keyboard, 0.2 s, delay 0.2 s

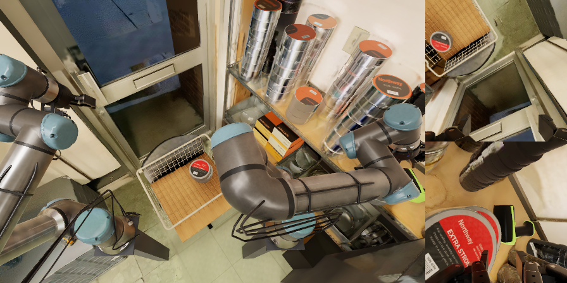R 683 671 330, 60 80 -8, 79 -60 -7, 40. L -479 584 526, -3 89 45, -100 -2 -3, 88. Camera 889, 0 84 54, 100 0 0

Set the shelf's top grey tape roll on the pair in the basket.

R> a4 r2 e1 z48
